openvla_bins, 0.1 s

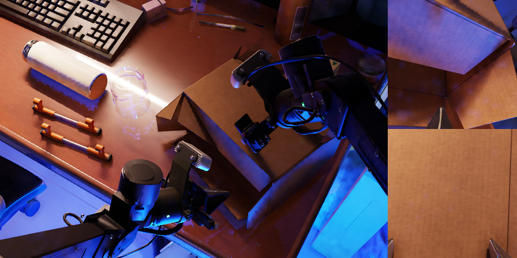R 116 -23 848, -35 9 93, 73 -60 33, 80. L 52 117 844, 86 -9 51, 51 33 -80, 0. Camera 874, -2 -52 -86

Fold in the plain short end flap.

128 128 128 128 128 128 233 129 138 123 130 129 126 0
